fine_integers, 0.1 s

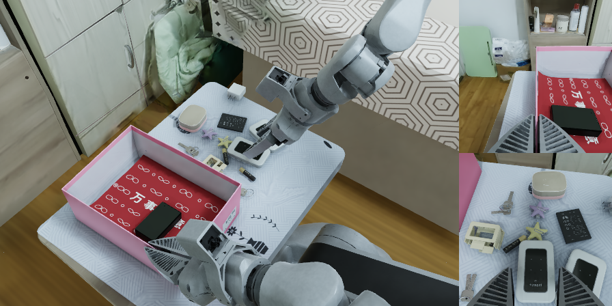R 515 -93 51, 50 8 -87, 15 -99 0, 58. L 497 249 101, 85 6 -52, 7 -100 0, 4. Camera 191 442 787, 37 -50 -78, -80 -60 0
51460,-9278,5122,-29883,-2261,-8032,5781,49684,24892,10090,-27110,-995,-15158,383

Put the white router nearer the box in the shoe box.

51754,-9154,5507,-29842,-2169,-8111,5935,49684,24893,10068,-27100,-974,-15153,0
